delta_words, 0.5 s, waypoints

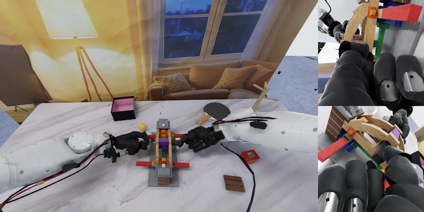R 84 500 299, -97 -1 -22, 2 -100 -2, 29, tips -57 -111 190, -46 -149 201, -50 -116 104, -25 -109 113, -14 -106 107. L -57 510 301, 97 -11 -23, 24 73 64, 0, tips -9 132 200, -4 126 193, -23 116 122, -2 109 119, 11 106 112. Camera 619, -1 69 72, 100 2 0

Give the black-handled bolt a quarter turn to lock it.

R left 8 down 1 near 3 tipaway 0 close 10t503497499i503506497l500500500 L right 0t499500500i500500500l500500500
